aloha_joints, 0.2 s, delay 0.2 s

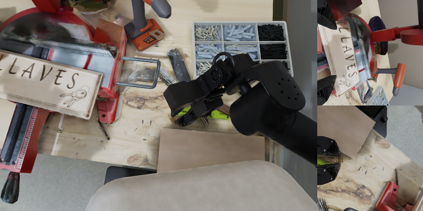R joints -43 -33 61 -119 17 40 88, 315 4 60, -23 37 -90, 85 53 1, 13. L joints 25 25 72 -152 -4 76 -95, 266 444 262, 75 -32 -59, -38 -92 2, 92. Camera 154 32 776, 26 3 -97, 12 -99 0
[0.432, 0.431, 1.253, -2.648, -0.071, 1.325, -1.663, 1.00, -0.755, -0.575, 1.061, -2.084, 0.291, 0.697, 1.534, 0.14]

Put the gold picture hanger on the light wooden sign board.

[0.432, 0.431, 1.253, -2.648, -0.071, 1.325, -1.663, 1.00, -0.834, -0.646, 1.110, -2.002, 0.179, 0.348, 1.584, 0.00]
